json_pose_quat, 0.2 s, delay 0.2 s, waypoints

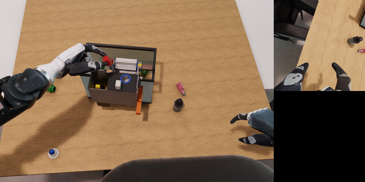R 321 -261 188, 4 41 -91, 94 31 17, 44, tips 11 89 175, 12 147 182, -3 97 122, -22 100 124, -41 101 123. L 498 98 313, 4 -91 -40, 99 8 -7, 16, tips -10 99 174, -10 137 185, 4 98 123, 23 100 124, 41 103 123. Camera 109 34 886, 45 -2 -89, -5 -100 0
{"right": {"position": [0.321, -0.261, 0.188], "rotation": [0.105, -0.560, -0.801, -0.182], "gripper": 0.044, "thumb": [0.011, 0.089, 0.175], "index": [0.012, 0.147, 0.182], "middle": [-0.003, 0.097, 0.122], "ring": [-0.022, 0.100, 0.124], "little": [-0.041, 0.101, 0.123]}, "left": {"position": [0.498, 0.098, 0.313], "rotation": [0.380, 0.555, 0.627, -0.392], "gripper": 0.016, "thumb": [-0.010, 0.099, 0.174], "index": [-0.010, 0.137, 0.185], "middle": [0.004, 0.098, 0.123], "ring": [0.023, 0.100, 0.124], "little": [0.041, 0.103, 0.123]}}

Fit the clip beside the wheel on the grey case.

{"right": {"position": [0.323, -0.261, 0.190], "rotation": [0.102, -0.557, -0.803, -0.185], "gripper": 0.050}, "left": {"position": [0.528, 0.091, 0.313], "rotation": [0.301, 0.660, 0.619, -0.301], "gripper": 0.000, "index": [-0.010, 0.136, 0.185]}}
